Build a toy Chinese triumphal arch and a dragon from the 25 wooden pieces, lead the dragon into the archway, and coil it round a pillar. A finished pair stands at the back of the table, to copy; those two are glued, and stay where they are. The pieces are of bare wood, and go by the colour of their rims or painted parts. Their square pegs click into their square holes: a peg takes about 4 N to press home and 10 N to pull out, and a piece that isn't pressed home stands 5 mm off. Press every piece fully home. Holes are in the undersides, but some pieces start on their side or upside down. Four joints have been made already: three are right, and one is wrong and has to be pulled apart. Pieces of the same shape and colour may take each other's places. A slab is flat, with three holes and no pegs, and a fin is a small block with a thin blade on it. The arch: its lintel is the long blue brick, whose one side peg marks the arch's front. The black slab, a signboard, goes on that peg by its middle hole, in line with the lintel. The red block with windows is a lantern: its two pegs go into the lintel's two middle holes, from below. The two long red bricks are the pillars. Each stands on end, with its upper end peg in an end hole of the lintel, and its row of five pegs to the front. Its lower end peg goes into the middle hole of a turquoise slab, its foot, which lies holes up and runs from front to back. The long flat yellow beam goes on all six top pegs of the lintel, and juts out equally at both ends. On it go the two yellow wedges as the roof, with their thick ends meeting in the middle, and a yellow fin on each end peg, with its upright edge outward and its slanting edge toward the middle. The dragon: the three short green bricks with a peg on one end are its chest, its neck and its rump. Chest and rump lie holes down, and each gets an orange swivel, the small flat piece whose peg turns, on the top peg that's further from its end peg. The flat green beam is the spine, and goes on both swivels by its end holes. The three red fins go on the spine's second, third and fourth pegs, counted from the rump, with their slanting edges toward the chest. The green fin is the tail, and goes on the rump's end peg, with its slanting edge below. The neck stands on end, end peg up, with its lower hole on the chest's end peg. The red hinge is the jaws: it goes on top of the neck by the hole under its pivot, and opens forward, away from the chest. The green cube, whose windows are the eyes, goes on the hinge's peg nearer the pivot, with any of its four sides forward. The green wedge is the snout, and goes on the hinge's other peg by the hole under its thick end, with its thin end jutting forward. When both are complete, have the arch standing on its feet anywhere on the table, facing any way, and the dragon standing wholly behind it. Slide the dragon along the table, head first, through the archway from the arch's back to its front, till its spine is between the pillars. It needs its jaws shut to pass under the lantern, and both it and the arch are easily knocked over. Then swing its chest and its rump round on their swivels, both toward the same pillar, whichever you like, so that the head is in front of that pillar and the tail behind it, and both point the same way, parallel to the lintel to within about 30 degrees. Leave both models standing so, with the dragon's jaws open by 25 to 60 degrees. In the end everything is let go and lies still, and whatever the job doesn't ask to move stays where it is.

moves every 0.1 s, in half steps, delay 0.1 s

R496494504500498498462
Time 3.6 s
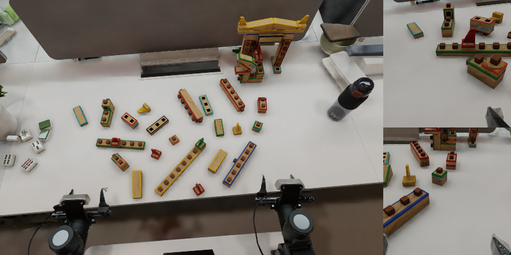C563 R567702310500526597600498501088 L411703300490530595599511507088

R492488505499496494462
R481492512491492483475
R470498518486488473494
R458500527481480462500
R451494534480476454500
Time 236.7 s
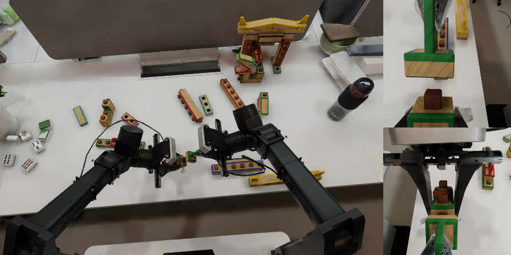C563 R501677320415552495495501600006 L490690319585551509510501401031

R496496496 L506494497498504496490
R496496496 L506494497
R496496496 L506494497498504496490
R498496496 L508494499
R498496496 L508494499
R496496496 L506494497
R497496494 L506494497
R496496496 L506494497
R496496496 L506494497
R496500496497496508496 L506494497
R494504498499494510496 L506494497
R490504495497494510496 L506496499
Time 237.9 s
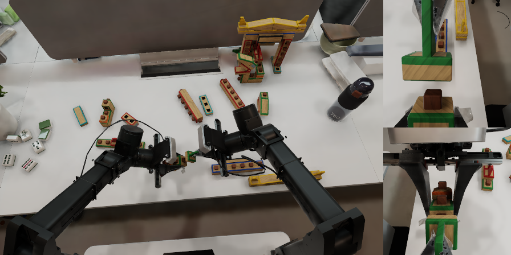C563 R500678320414550494493501600006 L490690319586551508509500400031

R488504495498494506496 L504496500
R492500495498496506496
R494498496
R494494496
R497494494
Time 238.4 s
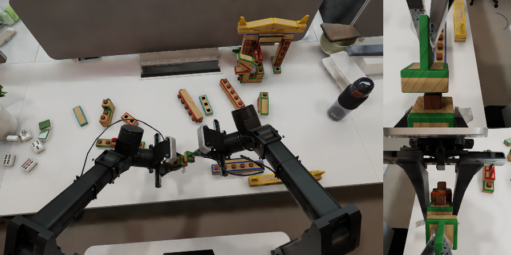C563 R500679320413549493493500600006 L490690319586550508509500400032

R497496494
R497496494
R497496494
R497496494
R497494494
R496496496
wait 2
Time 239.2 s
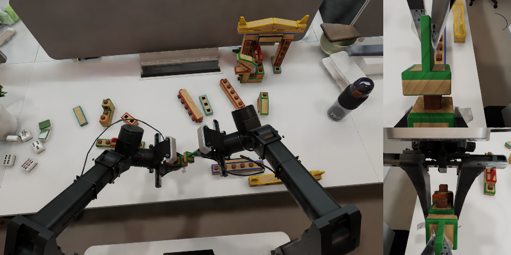C563 R499678320413548492492501600006 L490690319586550507508500400032

R499498494498502500496
R499498492
R499496494
hold
hold
hold
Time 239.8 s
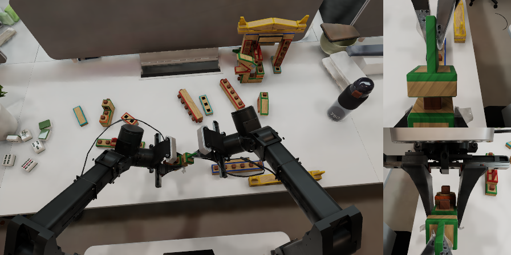C563 R499678319412548492492502600006 L490690319586550507508500400032

hold
hold
hold
hold
R500502502502502496496
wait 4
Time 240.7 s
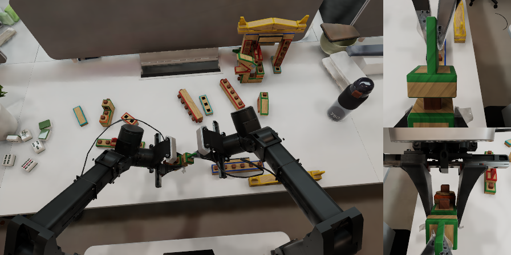C563 R499678319413549494493501600006 L491690319586550507508500400032

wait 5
R498502500
R496506500
R494508499
R492508499
R492514497498502498496 L504494498502502496490
R492520497 L508486497504504494490
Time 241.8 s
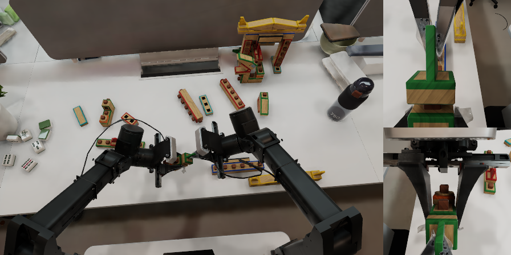C563 R498679319413549494494501600006 L491689319586550507508500400032

R492522495496500496496 L510480495505506492490
R492528495495500494496 L514472495507508491490
R494524496495500494496 L514472495507508491490
R498522496495500494496 L512472495505508490490
R500508498498500498496 L504488498502502494490
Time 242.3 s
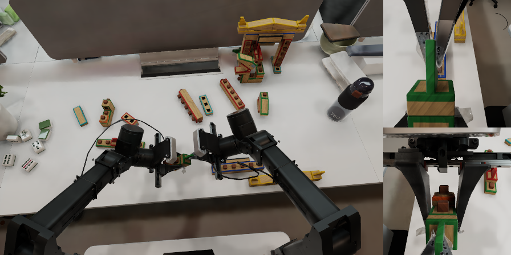C563 R497681319413550495494501600006 L491690319586550507508501400031

R502498500500500500496 L498504502500498500490
hold
hold
hold
hold
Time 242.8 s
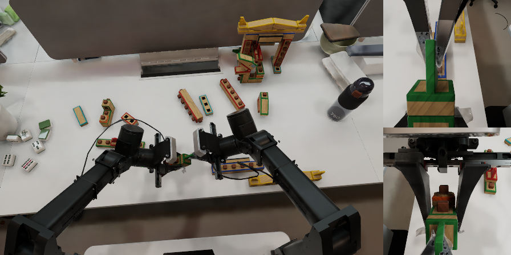C563 R497681319413550495494501600006 L491690319586550508508501400031

hold
hold
hold
R498500500500500500514
R498500500500500500515
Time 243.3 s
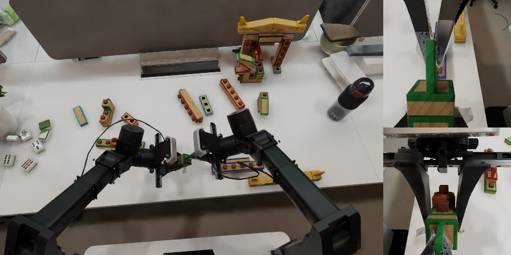C563 R497681319414550495494501600008 L491690319587549508508501400032

R498500500500500500511
hold
hold
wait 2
R516484501
R532468503
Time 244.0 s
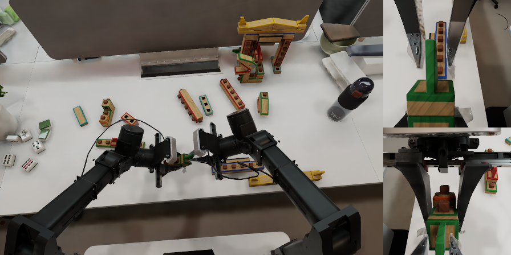C563 R497680319414550494494501600019 L491690319587549508508501400032

R570470506497520492500 L478508500488486505490
R598476506493536485500 L457514504477474510490
R605492511490546481500 L423524510456448516490
R597508510488548479500 L401532510444430521490
R558514507491530485500 L385536510436416521490
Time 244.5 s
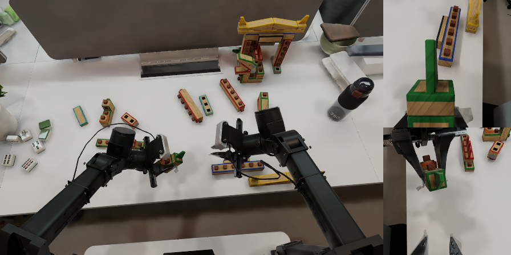C563 R517674321420559515521504598019 L478693320577560519537482409032

R522508502495512494500 L383538510436410519490
R506508501 L379540510436406517490
R504508500 L379540510439404515490
R502506500 L377540508445400513490
R502506500 L377536508449400512490
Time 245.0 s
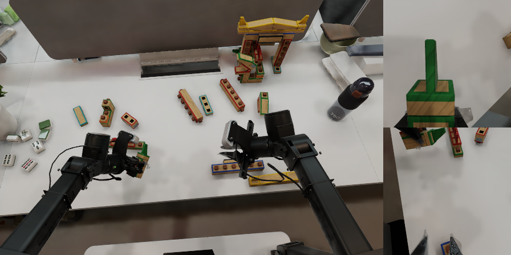C563 R520675321422561518526505597019 L452701323550581532585462464031

R502506500 L375532510455398512490
R502506500 L373534509457396512490
R504506500 L373538507461394515490
R504506500 L371538507465392515490
R502506500 L369536505468390517490
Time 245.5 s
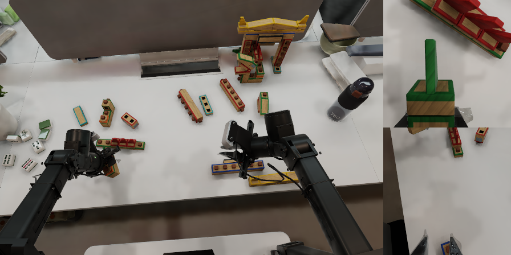C563 R520675321422561518526505597019 L423708325514595528583473549031

R502506500 L367536505472390522490
R502506500 L367536501476390524490
R502506500 L368536499480392526490
R504506500 L396538497486416523490
R504506500 L426540496490440519490
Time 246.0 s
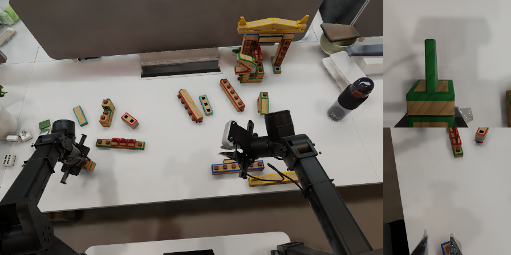C563 R520675321422561517526505597019 L391718327480598506514497599031

R502506500 L464526495493468511490
R502506500 L482508496495486508490
R502506500 L490500497498496506490
R502506500 L492500495498498504490
R502506500 L493502493
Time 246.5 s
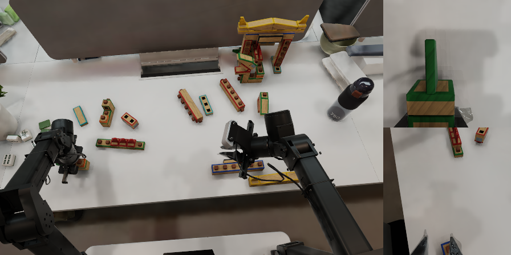C563 R520675321422561517526505596019 L387721327476597502502499600031

R504506500 L493502493
R504506500 L495502494
R502504500 L494500496
R502504500 L494500496
R502504500 L494500496
R502504500 L494500496
R502504500 L494500496
R502504500 L494500496
R502504500 L496502496
L498502498
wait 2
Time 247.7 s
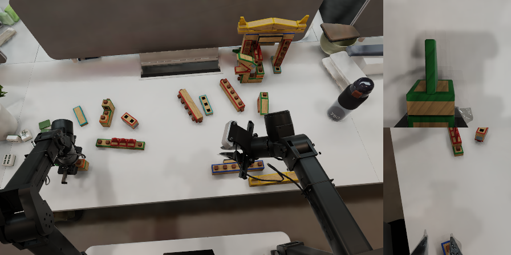C563 R520675321423561517526505596019 L386721326475597501501499600031

L498512498
L498522498496500502490
L498522500
L498516500
L500510500
L502508498
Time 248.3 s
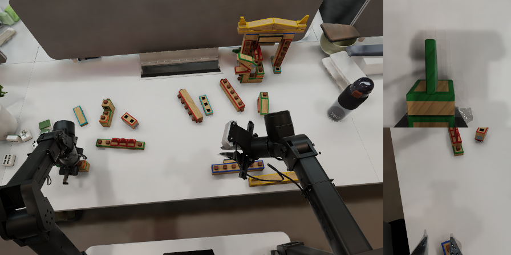C563 R520675321423561517526505596019 L386724326475597499501501600031

L502506498
hold
hold
hold
hold
hold
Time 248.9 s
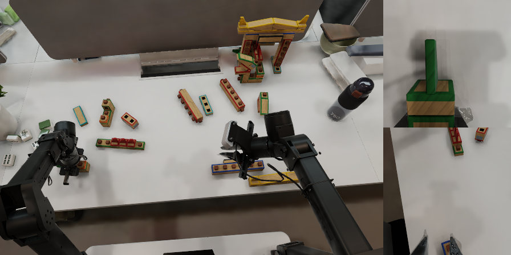C563 R520675321423561517526506596019 L386724326474597499501501600031

hold
R500500500500500500531 L500502500500502500514
R500500500500500500531 L500502500500502500514
R500500500500500500518 L500500500500500498510
hold
hold
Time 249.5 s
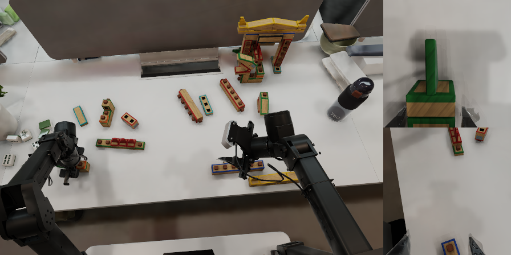C563 R520675321423561517526506596050 L386725326474597499501501600044

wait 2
R524514498505502490500 L506470501
R549526496507502483500 L512444499
R589548489511500465500 L519400492500508496500
R616562486514496455500 L521370484502514494500
R632572481510490449500 L520370476503520492500
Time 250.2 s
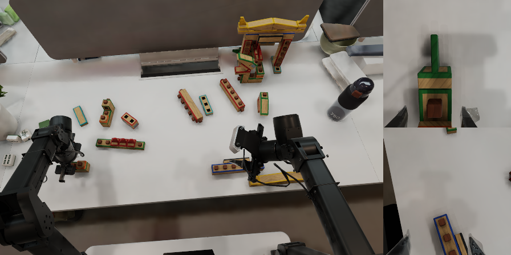C563 R532682321433571521528498596050 L388712326476597500503500600044

R636574481506484448500 L518386471503524492500
R636574479498476452500 L512436477499516494500
R636576477492472453500 L507476489498508498500
R635574475485466461500 L504500496
R634572477483462464500
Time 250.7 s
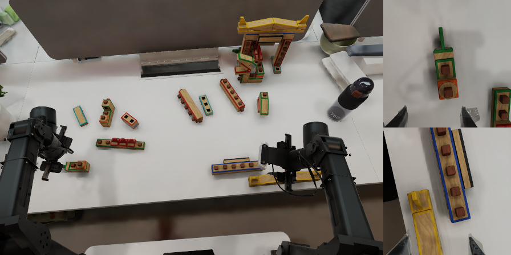C563 R565700316461591513514491599050 L390694323479598505513498599044

R600570480484466475500
R567566486487474485500
R531540495495484494500
R510516497498492496500
hold
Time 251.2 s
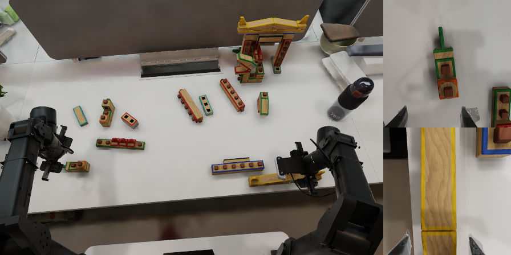C563 R583713314474597498495500600050 L390694323479598505514498599044

hold
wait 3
R494522498
R488546497
R488558499
R490558503
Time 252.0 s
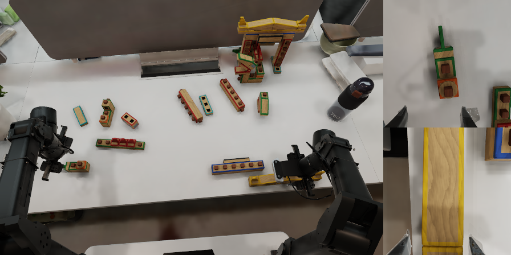C563 R582719312475597497493501600050 L390694323480598505514498599044

R494536505
R499514506
R502502504
hold
hold
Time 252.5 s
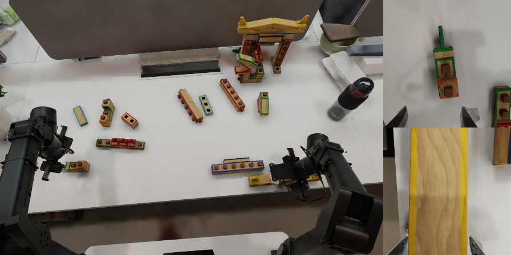C563 R581724313475597498493500600050 L390694323480598505514498599044

R500502500500502502470
R500502500500502502470
R498502502500500502483
R498502500500500502489
R498502500500500502489
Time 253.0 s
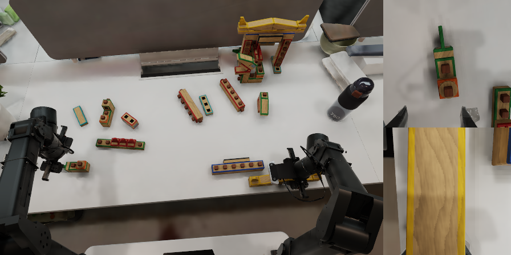C563 R581724313475597498493500600032 L390694323480598505514498599044

R498502500500500502489
R488472503
R479446506
R439426515
R402422520
R376434524
R371446527500506502490
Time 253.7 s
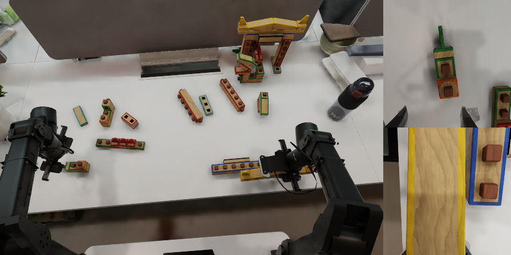C563 R568712316476597498491500600032 L390694323480598505514498599044

R367464531500506502490
R369476531500508504490
R406506524498508504490
R440526519500506504490
R475520512
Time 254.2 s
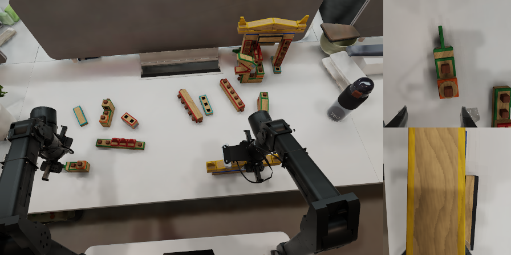C563 R540709323475597496492502600032 L390694323480598505514498599044

R489504509
R496496506
R496496504
R496496504
R498496504
R498494504
R496494504
R496496504
R498496504
R498496504
R498494504
R496494504
R496500504
R496504506
R496506506
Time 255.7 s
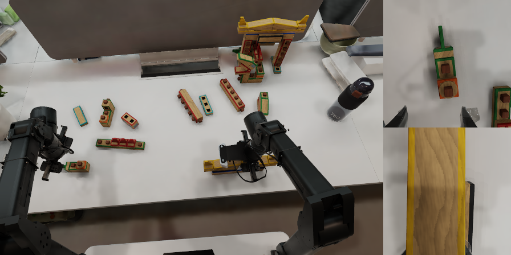C563 R539711323475597497493501600032 L390694323480598505514498599044

R496506504
R496502504
R496500504
R496498504
R496496504
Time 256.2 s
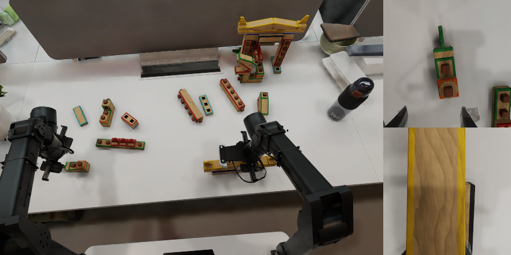C563 R539712323475597497493501600032 L390694323480598505514498599044

R496496504
R496496504
R496496504
R496496504
R496496504
R498496504
R498496504
R498496504
R498496504
R496498504504500502490
R496498504
R498502504
R498504500
R498506500
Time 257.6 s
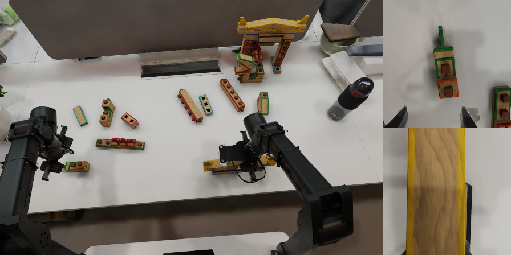C563 R539713324475597498493500600032 L390694323480598505514498599044

R498508500
R498508500
R498510500
R498510500
R498512500
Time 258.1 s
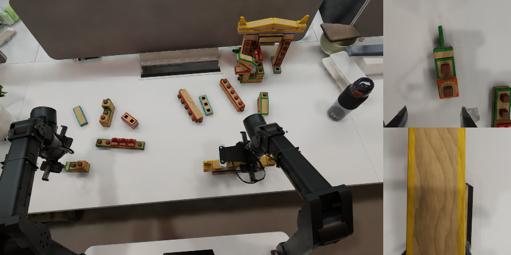C563 R539714324475597499494499600032 L390694323480598505514498599044

R498512500
R498512502
R498512500
R498512500
R498512502
R498512500
R498512500
R498512502
R498512502
R498512500
R498512500
R498512502
R498512500
R498502500
R498494498
R498496498
R498498498
R498502498
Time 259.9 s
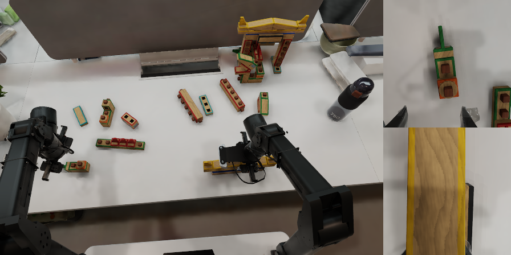C563 R539714324475597499494499600032 L390694323480598505514498599044

R498504498
R498506500
R496508500
R498506500
R498504500
hold
